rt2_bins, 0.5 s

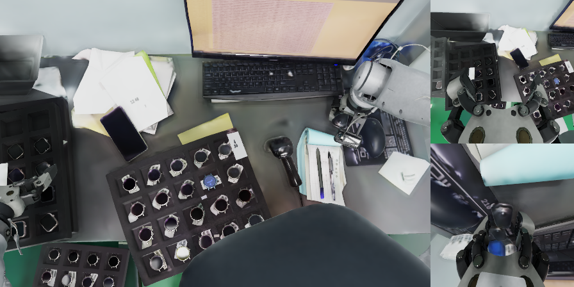R 419 -468 16, 0 0 -100, 67 74 0, 54. L 463 346 323, 79 -22 -57, -26 -96 0, 121. Camera 188 28 1002, 27 -10 -96, -33 -94 0

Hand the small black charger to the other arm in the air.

0 128 128 125 128 128 128 199 128 128 128 128 128 128 0
